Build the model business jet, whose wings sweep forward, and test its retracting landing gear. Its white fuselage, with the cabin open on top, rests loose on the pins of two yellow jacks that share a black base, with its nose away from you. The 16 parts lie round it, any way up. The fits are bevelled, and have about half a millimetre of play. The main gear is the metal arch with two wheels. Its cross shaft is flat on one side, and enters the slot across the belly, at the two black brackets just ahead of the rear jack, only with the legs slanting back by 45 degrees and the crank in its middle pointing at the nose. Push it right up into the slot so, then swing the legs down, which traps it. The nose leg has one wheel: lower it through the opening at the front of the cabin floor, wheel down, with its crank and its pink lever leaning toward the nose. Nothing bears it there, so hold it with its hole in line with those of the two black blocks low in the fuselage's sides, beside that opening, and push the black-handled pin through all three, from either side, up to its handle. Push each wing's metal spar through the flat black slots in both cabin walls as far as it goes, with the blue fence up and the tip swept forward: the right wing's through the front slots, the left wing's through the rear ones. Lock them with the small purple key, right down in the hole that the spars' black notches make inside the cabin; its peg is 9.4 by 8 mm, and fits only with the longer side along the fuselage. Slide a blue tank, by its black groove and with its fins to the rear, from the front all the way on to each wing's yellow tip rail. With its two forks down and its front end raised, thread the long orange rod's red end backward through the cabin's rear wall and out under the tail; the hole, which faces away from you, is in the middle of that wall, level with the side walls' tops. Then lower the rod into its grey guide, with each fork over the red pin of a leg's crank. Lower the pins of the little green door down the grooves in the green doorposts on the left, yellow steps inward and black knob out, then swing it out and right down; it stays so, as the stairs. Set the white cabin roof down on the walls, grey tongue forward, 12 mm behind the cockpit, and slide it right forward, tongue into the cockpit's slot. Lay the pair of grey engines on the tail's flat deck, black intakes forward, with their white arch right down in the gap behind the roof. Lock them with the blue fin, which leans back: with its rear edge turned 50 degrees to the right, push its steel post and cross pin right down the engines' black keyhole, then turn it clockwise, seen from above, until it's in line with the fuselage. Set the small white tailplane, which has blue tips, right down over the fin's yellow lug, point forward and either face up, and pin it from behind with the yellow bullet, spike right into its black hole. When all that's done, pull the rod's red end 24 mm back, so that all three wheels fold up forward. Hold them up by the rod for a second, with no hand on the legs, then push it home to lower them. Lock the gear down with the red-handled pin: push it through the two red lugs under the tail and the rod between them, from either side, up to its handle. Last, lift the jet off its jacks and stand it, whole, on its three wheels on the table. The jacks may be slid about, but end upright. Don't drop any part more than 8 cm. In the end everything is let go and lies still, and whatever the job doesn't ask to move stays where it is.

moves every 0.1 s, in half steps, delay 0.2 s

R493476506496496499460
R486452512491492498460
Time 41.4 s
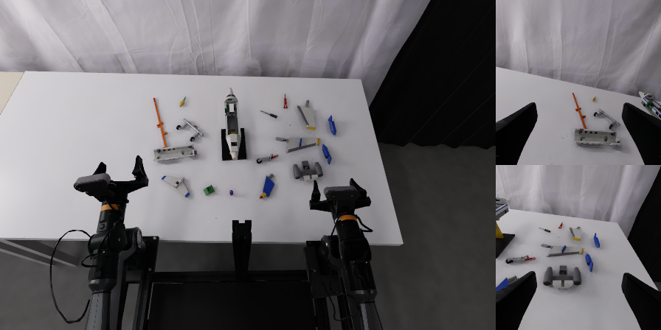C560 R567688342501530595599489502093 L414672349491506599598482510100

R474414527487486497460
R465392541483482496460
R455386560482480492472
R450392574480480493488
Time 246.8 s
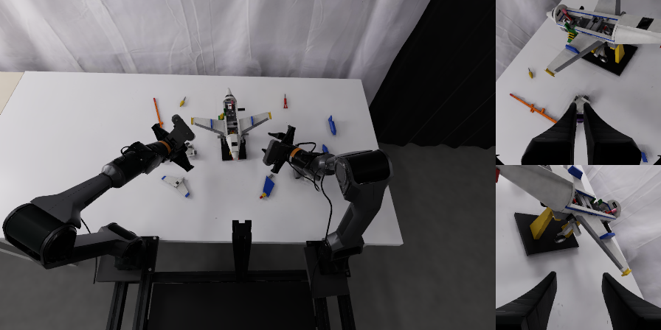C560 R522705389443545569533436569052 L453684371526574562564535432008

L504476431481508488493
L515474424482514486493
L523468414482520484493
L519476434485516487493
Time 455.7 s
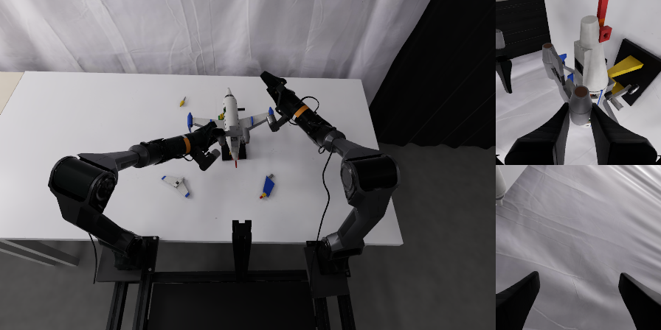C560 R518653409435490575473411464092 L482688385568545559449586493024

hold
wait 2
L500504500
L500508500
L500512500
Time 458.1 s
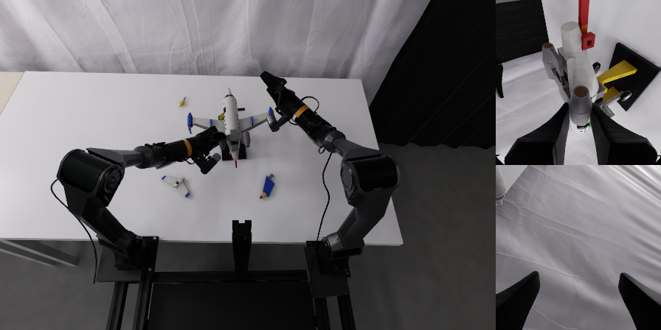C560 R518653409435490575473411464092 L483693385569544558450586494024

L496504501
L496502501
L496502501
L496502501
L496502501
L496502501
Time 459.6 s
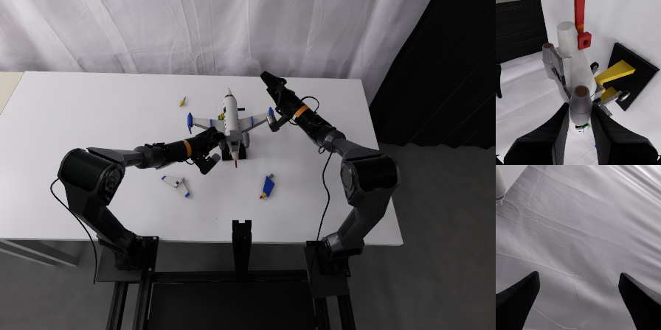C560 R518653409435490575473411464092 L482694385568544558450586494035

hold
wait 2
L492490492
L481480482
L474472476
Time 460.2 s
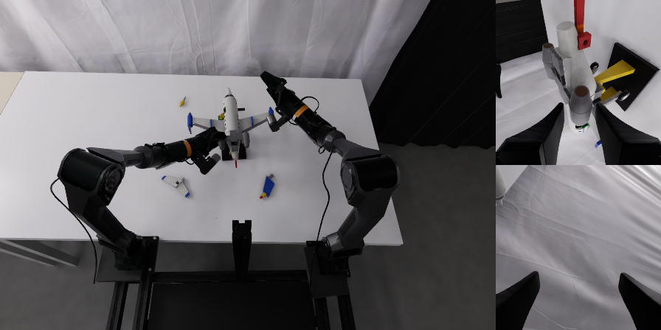C560 R518653409435490575473411464092 L482693384569544558450586493036

L469466473
L477478481
L487490491
L493498498
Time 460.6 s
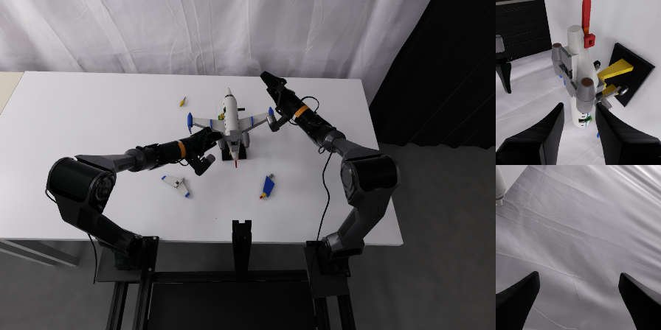C560 R518653409435490575473411464092 L478689381569543557451587494036

L494500499
L494500499
L494498499
L496498499
hold
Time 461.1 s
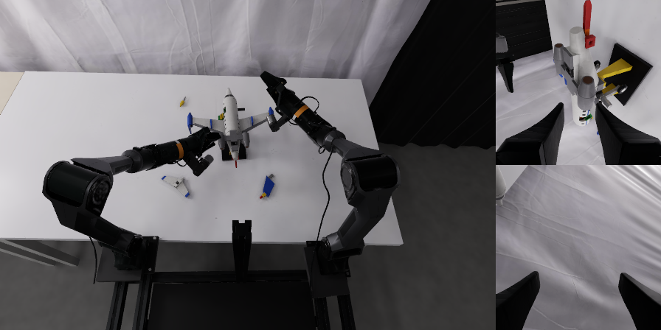C560 R518653409435490575473411464092 L478689380569544558450587494036

hold
hold
hold
hold
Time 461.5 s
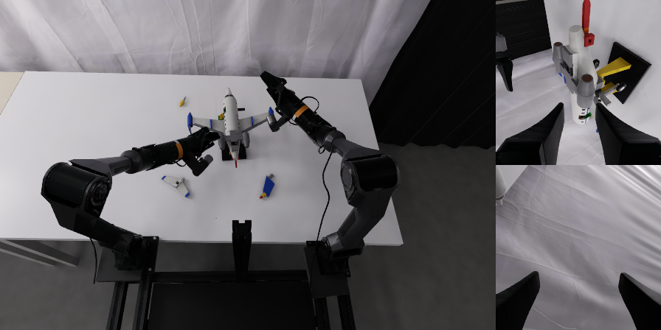C560 R518653409435490575473411464092 L477689380568544558450586494036

R501508479495504489489
R505516460489510478489
R507524443483514465481
R507530437480516460487
R509536436477516456481
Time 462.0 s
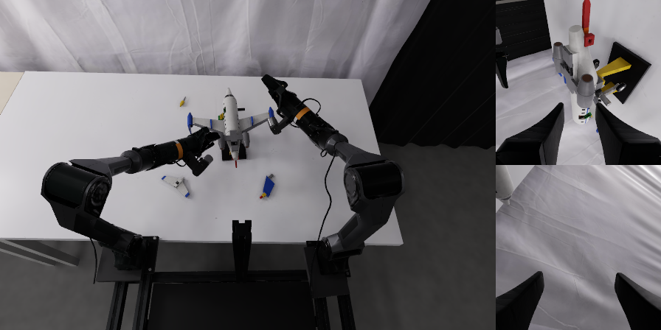C560 R519654403438498578464412469076 L477689380568544558450586494036

R513538435475518457486
R515542435475518457486
R515546435475518457492
R515552435475520457500
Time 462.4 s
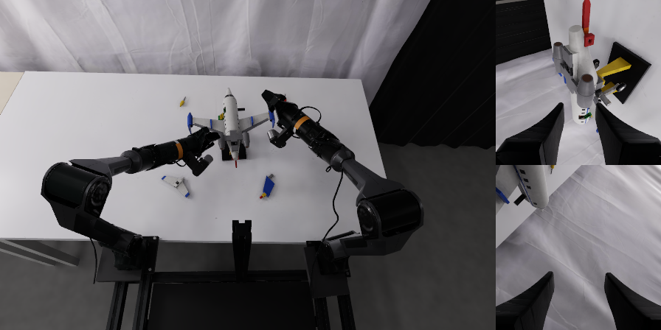C560 R520658391448523582439422483053 L477689380568544558450586494036

R515558435475520457500
R516568437478520458500
R517576440480522461500
R518554463489518470500
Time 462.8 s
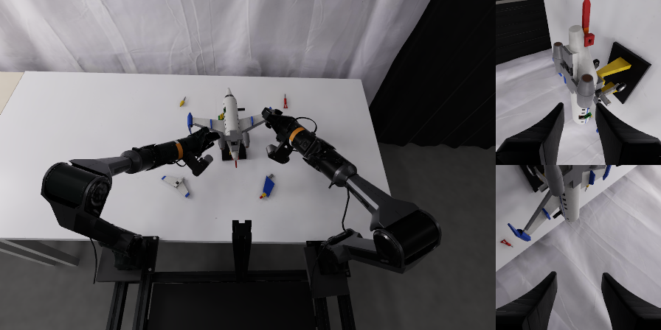C560 R520665381460542581424435496051 L477689380568544558450586494036

R518554471490516474500
R515566470488516474500
R512580464487516472500
R514588466487518470500
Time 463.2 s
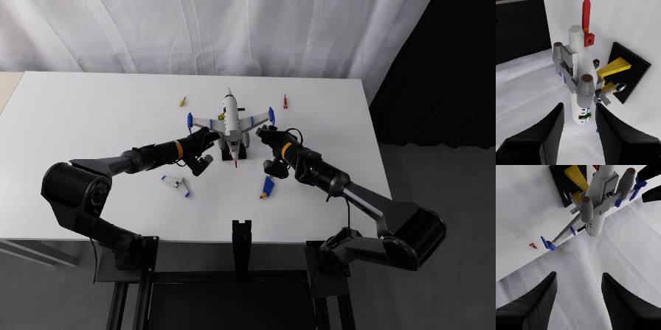C560 R521673374472552580415447504051 L477689380568544558450586494036

R513590468487516470500
R513590468487516470500
R511566479492512477500
R513564478492512477500
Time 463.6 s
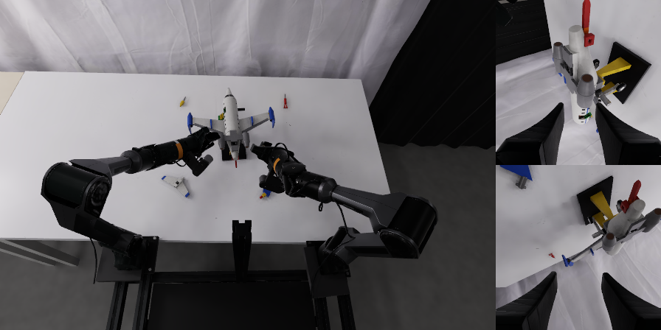C560 R521687368485562577409461514051 L477689380568544558450586494036

R513570476492512475500
R513582470491514469500
R513562478494512477500
R513560478494512477500
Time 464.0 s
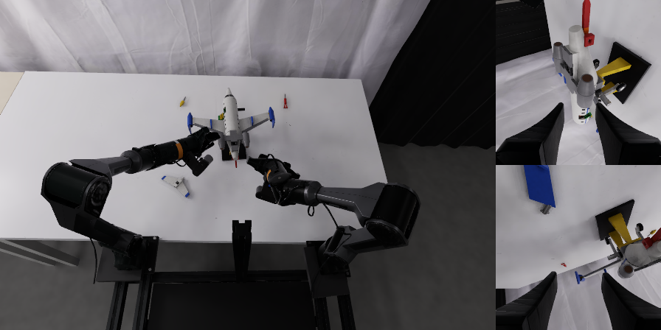C560 R521700363497568573406474520051 L477689380568544558450586494036

R513560478492512477500
R515560476492512477500
R513552478495512479500
R513538485496512484500
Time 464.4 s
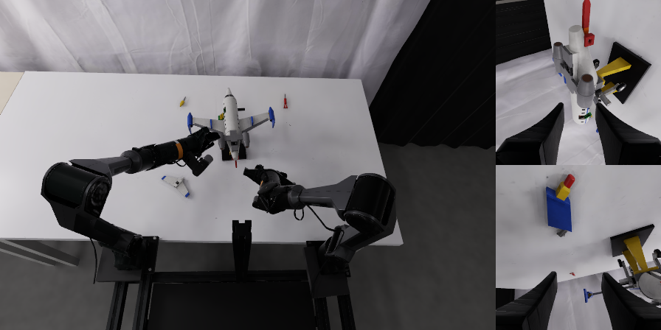C560 R521709359507571570404485524051 L477689380568544558450586494036

R512530489499510486500
R508524492499508488500
R509520494499508488500
R509518494500508490500
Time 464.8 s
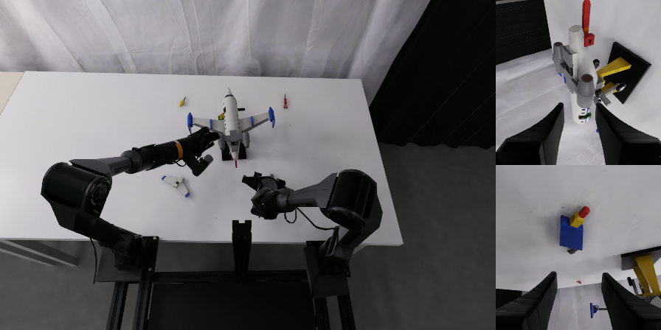C560 R522714357512572568404491527051 L477689380568544558450586494036

R509516494500508490500
R509516494502506489500
R509516494502506489500
R509512496502506491500
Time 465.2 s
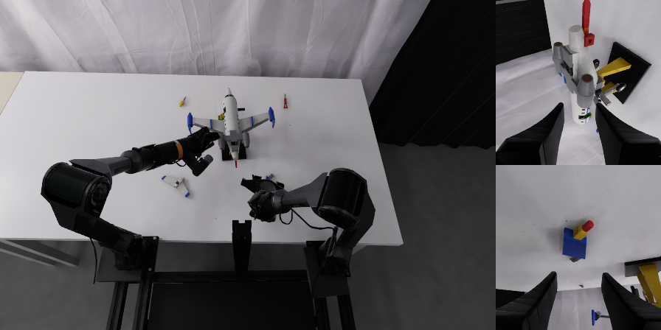C560 R522717355515573566404494528051 L477689380568544558450586494036

R510506500502506493500
R509502502503506495500
R509500502503506495500
R509500502503504495500
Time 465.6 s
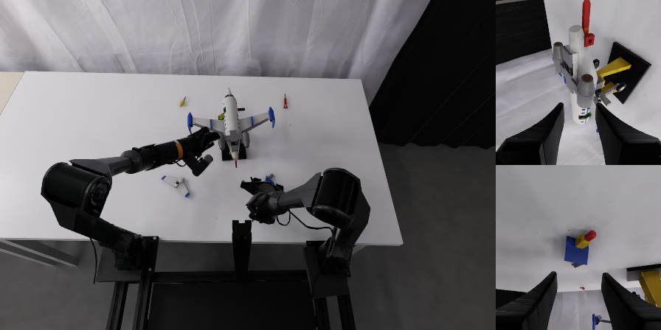C560 R522719355517573566404496529051 L477689380568544558450586494036

R509500502502504493500
R508500500503504495500
R504500501
hold
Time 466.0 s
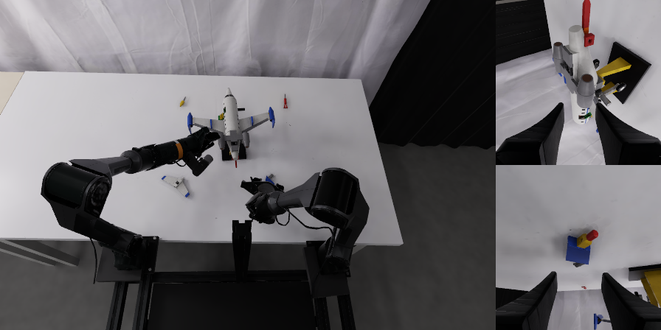C560 R523719355519572566405497531051 L477689380568544558450586494036

hold
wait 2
R502512508
R503522514
R504528516
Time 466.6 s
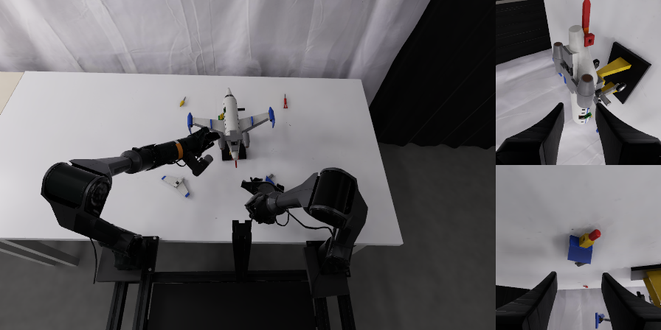C560 R523719355520572566405498532051 L477689380568544558450586494036

R499520513
R498520511
R500520508
R502520510
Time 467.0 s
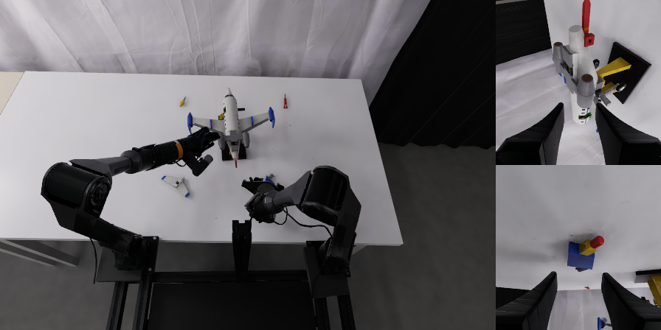C560 R524722357521571567405498533051 L477689380568544558450586494036

R502520508
R502520508
R504522507
R503518503
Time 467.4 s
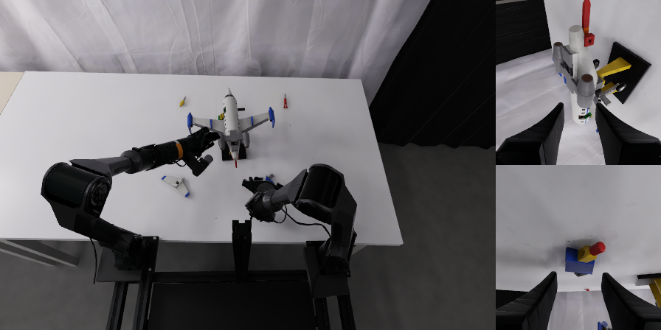C560 R524725359521571567405497532051 L477689380568544558450586494036

R502512501
R502508500
R501506498
R501506498
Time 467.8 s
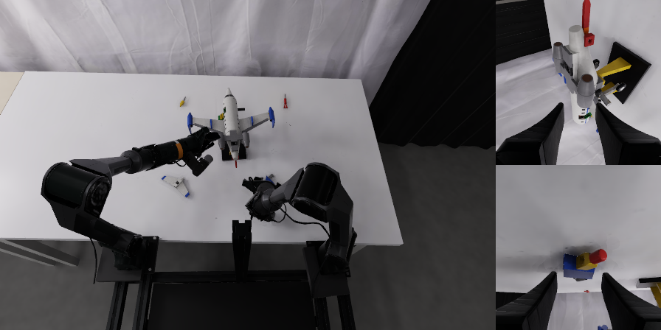C560 R524726360521571567405497532051 L477689380568544558450586494036

R501506498
R501506498
R502504500
hold
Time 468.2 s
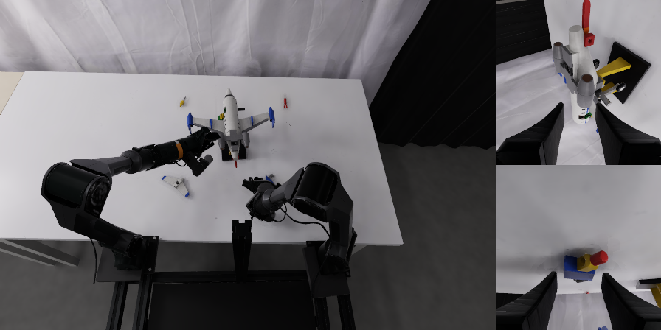C560 R524726360520572567405497531051 L477689380568544558450586494036

hold
hold
hold
R500500500501500498460
